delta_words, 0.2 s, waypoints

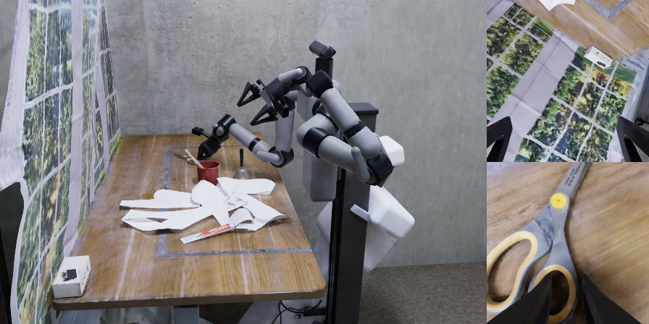R -194 790 2218, -58 78 24, 38 0 93, 26. L 12 389 1492, -78 61 -10, 43 42 -80, 89. Camera 803, 0 34 94, 100 0 0

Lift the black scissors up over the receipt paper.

R right 5 away 5 tipaway 0 close 26
